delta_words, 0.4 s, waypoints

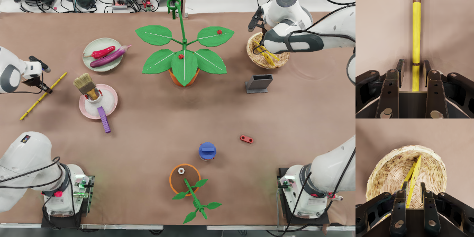R 440 919 773, 17 94 29, 47 -34 82, 24. L -708 1039 551, 5 100 8, 83 0 -55, 28. Camera 1053, -1 94 35, 100 1 0

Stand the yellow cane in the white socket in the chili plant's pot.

R right 0 close 1 L right 1 down 3 away 2 tipaway 0 close 1
